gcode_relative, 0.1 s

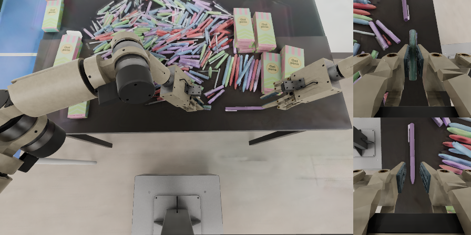R 510 -297 73, 0 37 -93, 100 0 0, 23. L 500 -74 66, -5 -53 -85, -100 9 0, 10. Base. Head 0 74. Camera 305 0 592, 28 0 -96, 0 -100 0

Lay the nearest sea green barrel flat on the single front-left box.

T1 G91 G1 X0.0 Y0.0 Z0.0 A0.0 B0.0 C0.0 S23.8
T2 G91 G1 X4.6 Y22.4 Z-0.3 A-0.4 B1.4 C-0.6 S0.0
